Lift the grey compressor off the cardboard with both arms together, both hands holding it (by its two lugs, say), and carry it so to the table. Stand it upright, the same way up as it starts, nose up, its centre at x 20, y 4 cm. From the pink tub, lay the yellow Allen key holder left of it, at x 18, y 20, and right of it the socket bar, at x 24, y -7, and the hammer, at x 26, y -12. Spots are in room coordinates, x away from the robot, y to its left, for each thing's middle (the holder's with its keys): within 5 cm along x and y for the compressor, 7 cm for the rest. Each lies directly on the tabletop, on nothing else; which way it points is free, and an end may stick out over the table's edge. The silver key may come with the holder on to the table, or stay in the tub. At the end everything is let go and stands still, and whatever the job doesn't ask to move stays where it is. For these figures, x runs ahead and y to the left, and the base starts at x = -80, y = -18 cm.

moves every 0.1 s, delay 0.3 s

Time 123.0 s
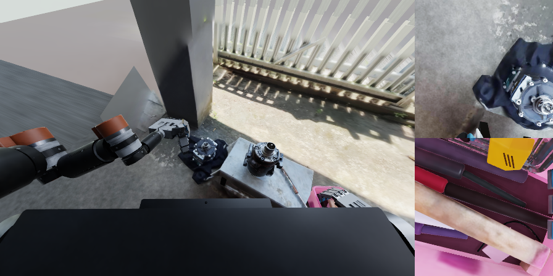C553 R674716284502596472473473407091e662617237 L474640348503595468469532590110e387597299 E500552

R500501500
R500502500
R500502501
R500503500
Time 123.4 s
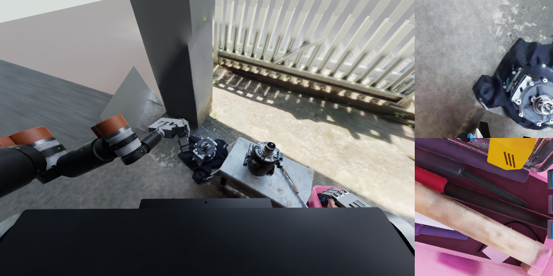C553 R674716284502596471473473408091e662617237 L474639349503595468469532590110e387597300 E500552

R499502500
R499502501
hold
hold
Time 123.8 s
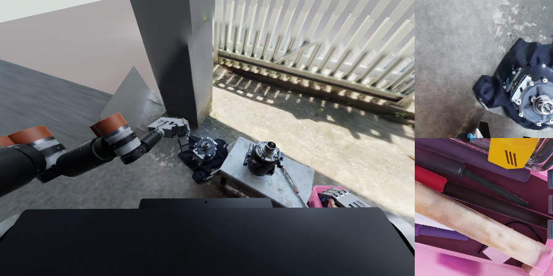C553 R670721282503596471474473407091e659621235 L469643344503595468468532589110e383601295 E500552

hold
hold
hold
hold
